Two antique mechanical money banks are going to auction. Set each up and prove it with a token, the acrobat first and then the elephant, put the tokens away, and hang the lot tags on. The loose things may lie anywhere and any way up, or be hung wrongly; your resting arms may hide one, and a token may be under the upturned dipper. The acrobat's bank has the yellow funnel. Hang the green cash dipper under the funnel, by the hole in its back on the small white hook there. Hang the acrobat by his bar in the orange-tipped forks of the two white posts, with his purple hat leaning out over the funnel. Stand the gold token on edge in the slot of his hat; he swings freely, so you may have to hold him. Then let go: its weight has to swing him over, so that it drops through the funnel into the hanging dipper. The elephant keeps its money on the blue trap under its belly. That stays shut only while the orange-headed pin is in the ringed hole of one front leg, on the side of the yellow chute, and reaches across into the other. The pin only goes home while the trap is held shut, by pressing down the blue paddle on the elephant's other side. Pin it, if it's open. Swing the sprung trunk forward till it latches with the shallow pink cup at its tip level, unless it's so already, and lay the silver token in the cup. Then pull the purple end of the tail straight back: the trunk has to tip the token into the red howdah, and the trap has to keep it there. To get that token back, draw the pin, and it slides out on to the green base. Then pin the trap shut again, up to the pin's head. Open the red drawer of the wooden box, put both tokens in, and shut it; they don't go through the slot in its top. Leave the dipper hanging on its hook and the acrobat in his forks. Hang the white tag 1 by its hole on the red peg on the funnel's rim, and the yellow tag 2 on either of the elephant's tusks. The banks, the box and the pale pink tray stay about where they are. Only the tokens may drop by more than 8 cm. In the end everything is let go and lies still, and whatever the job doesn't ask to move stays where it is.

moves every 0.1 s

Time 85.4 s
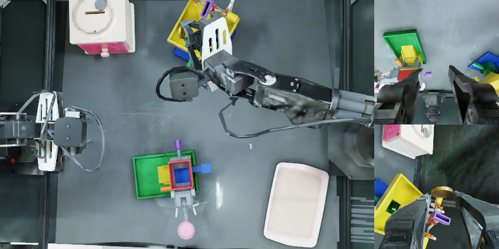C587 R494650307439550561494420559029 L443666256547588499501501600036

R514483513492514517490
R514488513492514517490
R514491513492513517490
R513498513493511517490
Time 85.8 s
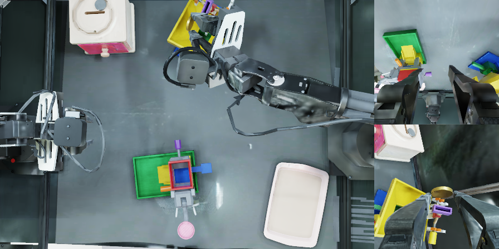C587 R498648309440545566520428567029 L443666256547588499501501600036

R512502513494509517490
R509501511497506511490
R507502509499503507490
R506502508499502505490
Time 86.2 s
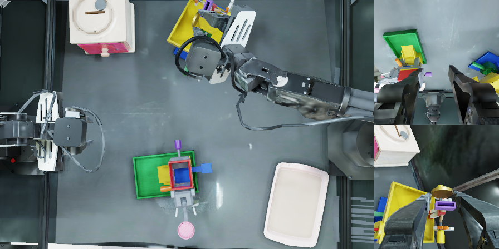C587 R500651312439541568532435569029 L443666256547588499501501600036

R506502508499502504490
R507501509499502503490
R506501509499502503490
R506501508499502504490
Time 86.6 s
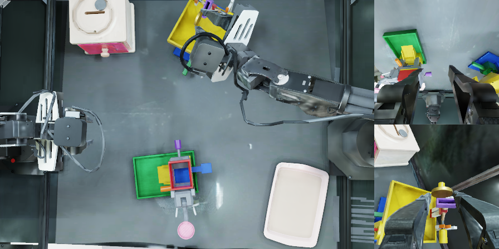C587 R502653313439541568535437569029 L443666256547588499501501600036

R506500509499502504490
R504498507500502503490
R504497506
R503496504
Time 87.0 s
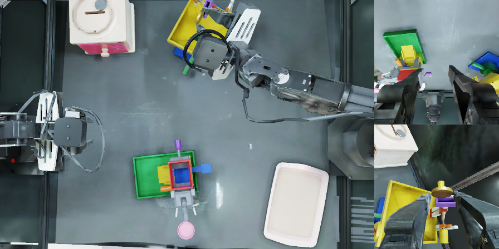C587 R502654314439540568537438569029 L443666256547588499501501600036

R503496503
R502496503
R502497503
R502496503
R502496503
R502496503
R502496503
R502496503
R502496503
